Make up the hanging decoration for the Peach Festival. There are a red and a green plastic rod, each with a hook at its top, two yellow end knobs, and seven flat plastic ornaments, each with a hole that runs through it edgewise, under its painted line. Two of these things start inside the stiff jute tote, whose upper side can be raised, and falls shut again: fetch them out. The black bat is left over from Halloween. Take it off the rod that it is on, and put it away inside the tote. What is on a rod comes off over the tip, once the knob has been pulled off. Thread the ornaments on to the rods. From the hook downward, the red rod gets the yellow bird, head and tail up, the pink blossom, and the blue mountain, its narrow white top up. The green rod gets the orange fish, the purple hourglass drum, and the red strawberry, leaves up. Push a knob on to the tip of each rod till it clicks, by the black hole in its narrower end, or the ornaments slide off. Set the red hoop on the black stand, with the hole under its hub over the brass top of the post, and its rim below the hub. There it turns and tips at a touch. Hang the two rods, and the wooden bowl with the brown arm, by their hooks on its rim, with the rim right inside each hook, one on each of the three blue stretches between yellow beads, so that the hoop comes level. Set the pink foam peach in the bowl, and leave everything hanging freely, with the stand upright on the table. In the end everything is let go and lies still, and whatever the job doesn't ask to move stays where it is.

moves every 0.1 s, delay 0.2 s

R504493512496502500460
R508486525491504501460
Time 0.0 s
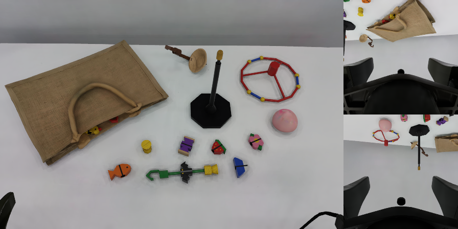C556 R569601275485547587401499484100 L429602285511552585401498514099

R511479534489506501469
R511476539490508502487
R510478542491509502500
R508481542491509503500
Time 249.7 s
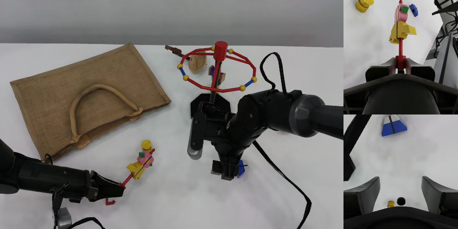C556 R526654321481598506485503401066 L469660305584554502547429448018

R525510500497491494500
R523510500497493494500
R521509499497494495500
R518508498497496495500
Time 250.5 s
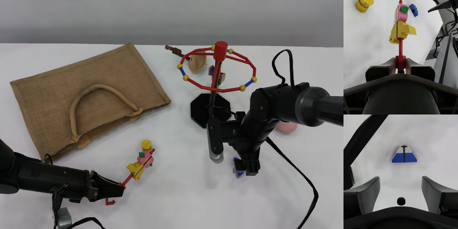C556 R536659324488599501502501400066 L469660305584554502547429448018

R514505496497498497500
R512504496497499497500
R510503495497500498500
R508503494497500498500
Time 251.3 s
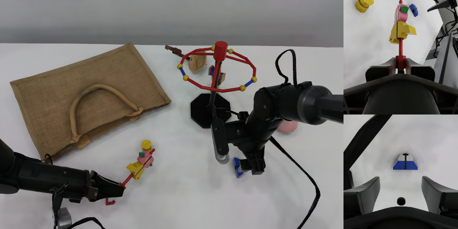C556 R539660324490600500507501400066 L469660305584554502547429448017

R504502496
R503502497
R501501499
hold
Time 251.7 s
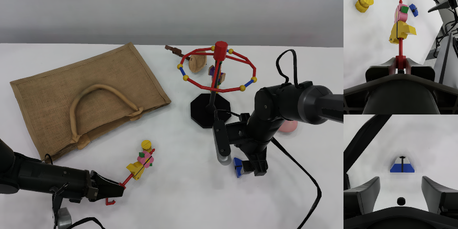C556 R540661323492600498507498400066 L469660305584554502547429448017

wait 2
R499510500
R499519500
R499518500
R497517503
R496515504503500501500
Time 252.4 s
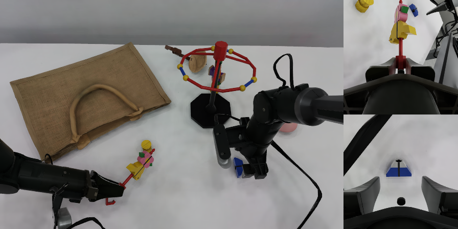C556 R541664322493600495507495400066 L469660305584554502547429448017

R496515504503500502500
R496510503
R495508503
R496507503
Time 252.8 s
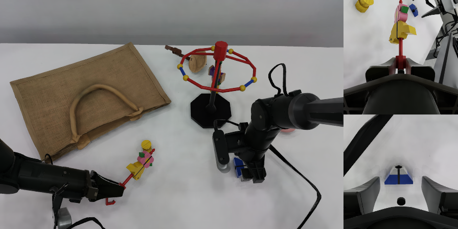C556 R542670322494600496507496400066 L469660305584554502547429448017

R496509503
R496509502
R496509502
R496507502
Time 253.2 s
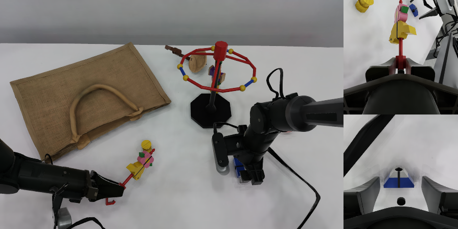C556 R541672322493600496507496400066 L469660305584554502547429448017

R496504503
R496501503
R496500503
R496500503
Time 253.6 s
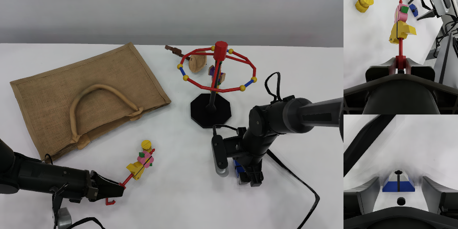C556 R541675322493600496507496400066 L469660305584554502547429448017

R496499503
R497499502
R498499501
hold
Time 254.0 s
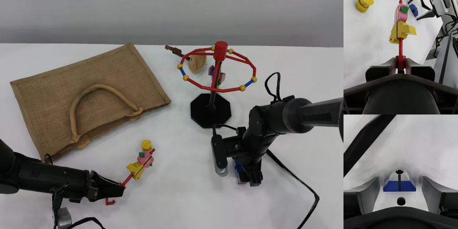C556 R541675322492600497507497400066 L469660305584554502547429448017

R499500500500500500460
R499500500500500500460
R500500500500500500460
R500500500500500500460
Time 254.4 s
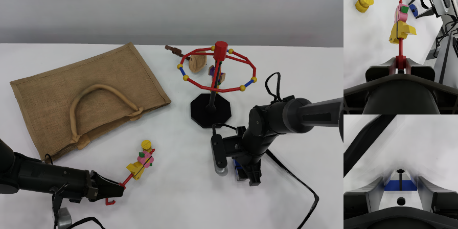C556 R541675322492600497506498400051 L469660305584554502547429448017

R500500500500500499460
R500500500500500500460
hold
hold
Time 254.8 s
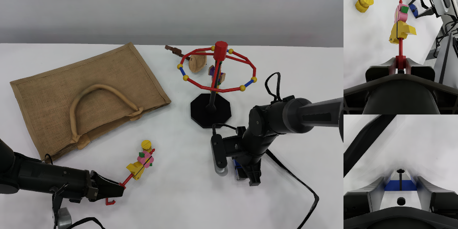C556 R541675322492600497506498400049 L469660305584554502547429448017

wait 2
R499485499
R499471499500501500490
R494465497502507502490
R490465495503513504490
R489474494504519504490
R492482492503522504490
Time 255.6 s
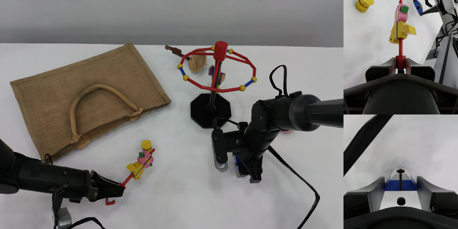C556 R539667322490600499502499400049 L469660305584554502547429448017

R494489493503523503490
R495492495504524503490
R494494498505524504490
R494494500505524504490
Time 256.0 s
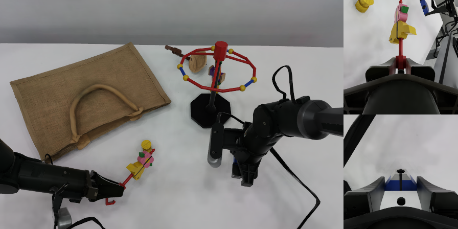C556 R537662319488599504478501402049 L469660305584554502547429448017

R492495502506523505490
R491495503506523506490
R489495504506522508490
R487495505506522509490
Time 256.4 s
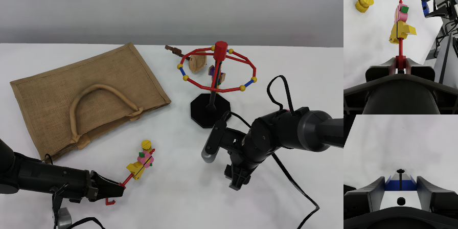C556 R536662318487599511455504411049 L469660305584554502547429448017

R485495506505521511490
R483495507505521512490
R482494508505521513490
R481494509505521514490
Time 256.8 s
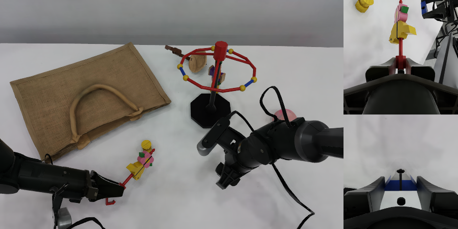C556 R532662318483596520432504427049 L469660305584554502547429448017

R480495510504520515490
R480495510504519515490
R480496509503519515490
R480497509502520516490
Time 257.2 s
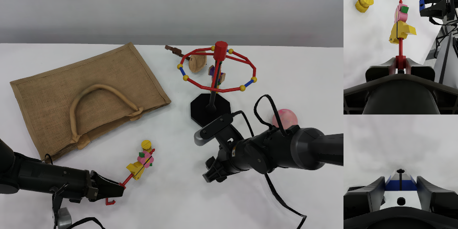C556 R527661320477593529418497443049 L469660305584554502547429448017

R479497509502519517490
R479497509502519517490
R479496509501518518490
R479495510501518519490
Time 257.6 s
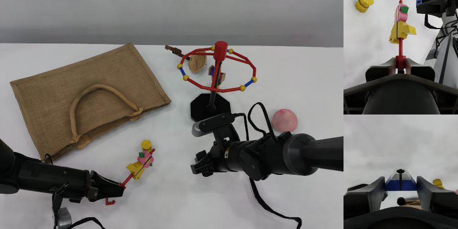C556 R521661323469587537409485460049 L469660305584554502547429448017

R479494510500517520490
R478494510501515519490
R478494510500514520490
R478493510500513520490
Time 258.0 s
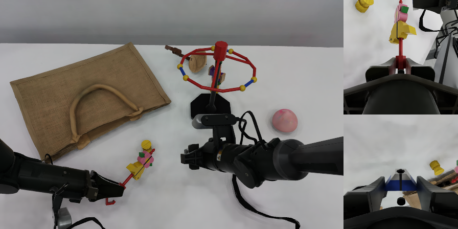C556 R513660326461579547408465483049 L469660305584554502547429448017

R478492511500513521490
R477491511500512521490
R477490512500511522490
R477489513500511522490
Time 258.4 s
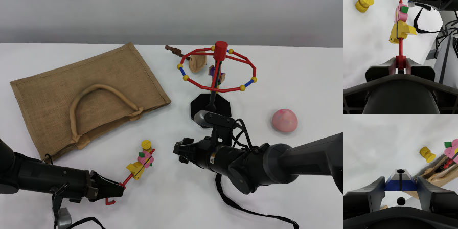C556 R508659329454571554416446499049 L469660305584554502547429448017

R477488514501511523490
R478487514501510523490
R481487513500511524490
R483487514499511524490
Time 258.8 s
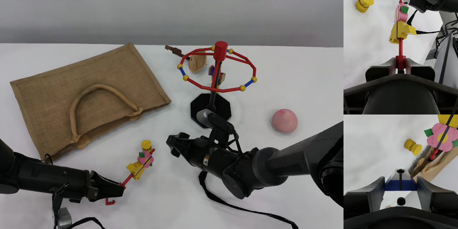C556 R502659332447560560430429510049 L469660305584554502547429448017

R485488511499510523490
R486488509498510522490
R487490504499507515490
R488492501501504509490
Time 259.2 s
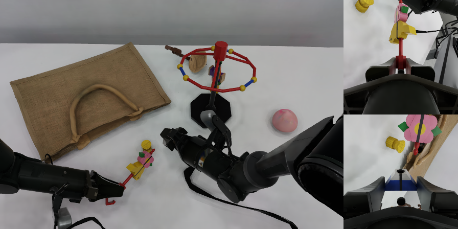C556 R497658335443549566451415520049 L469660305584554502547429448017

R489493499502501505490
R490494498502501504490
R491494497502501503490
R492495498502501503490
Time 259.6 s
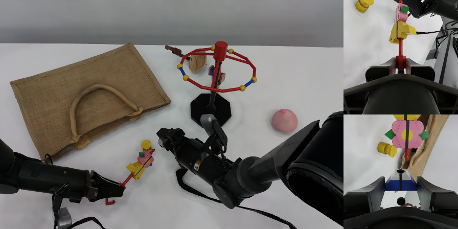C556 R495657334442545568459412523049 L469660305584554502547429448017

R494495500
R496495502
R496494502
R496494502
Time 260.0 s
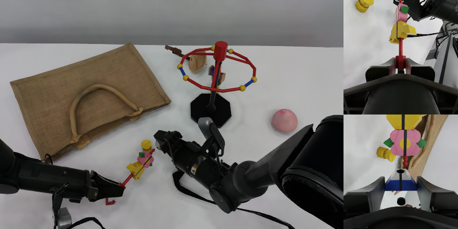C556 R493657333442544568460411523049 L469660305584554502547429448017

R496494503
R497495503
R498496502
R499498501
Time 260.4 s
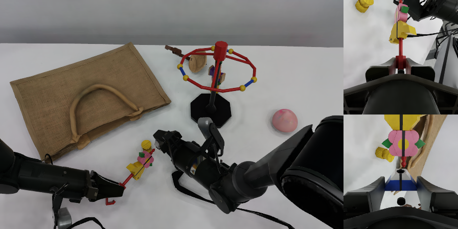C556 R493657333441543569461411523049 L469660305584554502547429448017

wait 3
R499501499
R499501498
R498501497
R498501497
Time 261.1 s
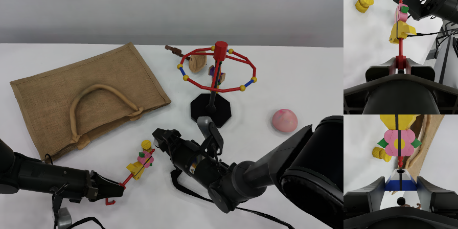C556 R492656333441542569462410522049 L469660305584554502547429448017

R498501497
R498501497
R498501497
R498501497
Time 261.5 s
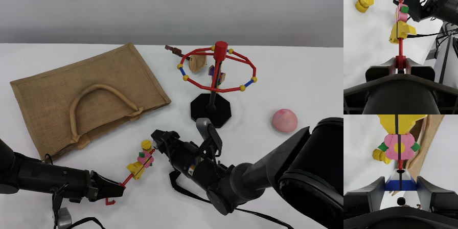C556 R491656332441542569462410522049 L469660305584554502547429448017

R497501495
R496501494
R497501495
R497502495
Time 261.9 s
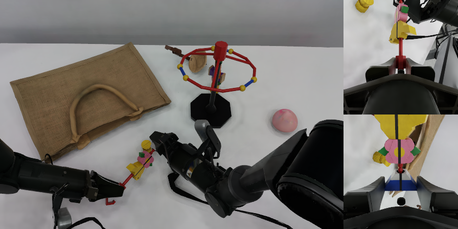C556 R491656331441542569462410522049 L469660305584554502547429448017

R496501494
R496501495
R497501497
hold
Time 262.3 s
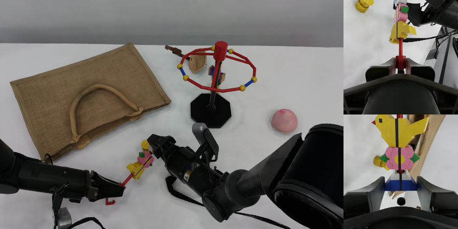C556 R489656329441542569462410522049 L469660305584554502547429448017

hold
hold
hold
R495501493
R490502488
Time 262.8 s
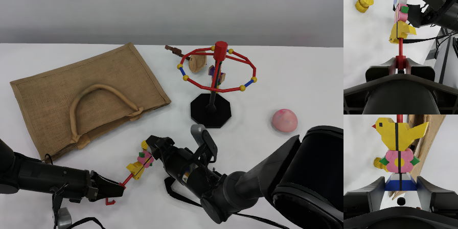C556 R488657329441542569462410522049 L469660305584554502547429448017

R487503483
R486503482
R491502489499500500522
R496501495499500500522
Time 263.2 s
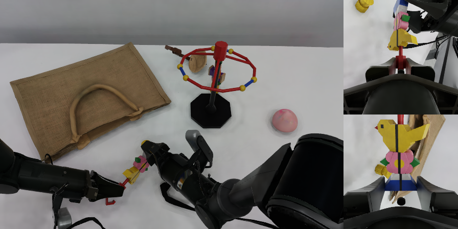C556 R485657325441542569461410521049 L469660305584554502547429448017

R499500499500500500518
hold
hold
hold
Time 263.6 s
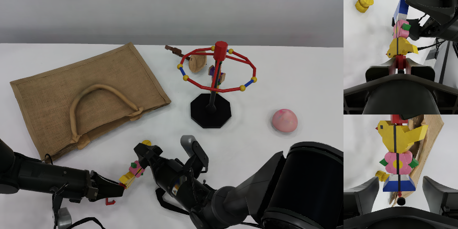C556 R483657323441542569462410521069 L469660305584554502547429448017

hold
R510495490
R519489480501499499500
R521488478
R513490486 L486498495499498499490
R506493494 L473496489499495499490
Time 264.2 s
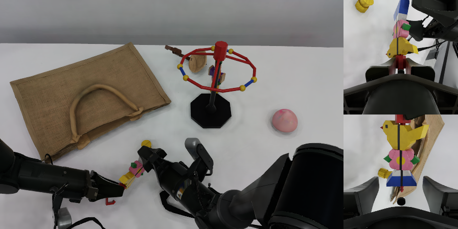C556 R486656320441542569460411521069 L469660305584554502547429448017

R504496500505496497500 L463495484498494499490
R504498503509492493500 L462493479499496498490
R503500507513489490500 L476494484
R501502508514487488500 L489495489
